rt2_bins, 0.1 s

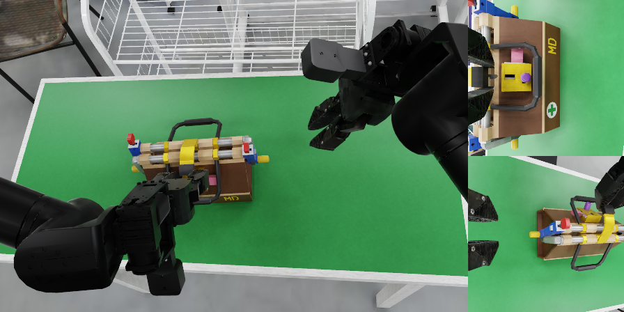R 508 -193 222, -6 51 -86, 99 10 0, 23. L 435 34 201, 62 6 -78, -9 100 1, 27. Camera 157 -198 915, 40 19 -90, 10 -98 -16

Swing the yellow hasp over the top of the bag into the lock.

0 128 128 128 128 128 128 191 128 128 126 128 128 128 201
